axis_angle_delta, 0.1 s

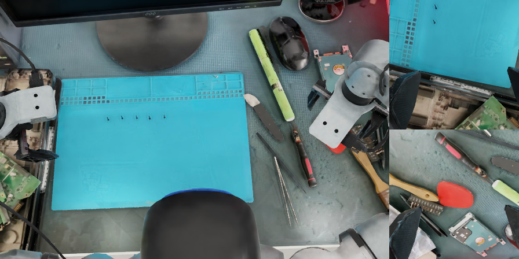R 263 -228 124, -8 5 -100, 64 76 -1, 81. L 262 249 119, 8 -47 -88, -98 -19 1, 82. Camera -2 15 851, 33 -1 -94, -3 -100 0

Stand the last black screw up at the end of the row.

done
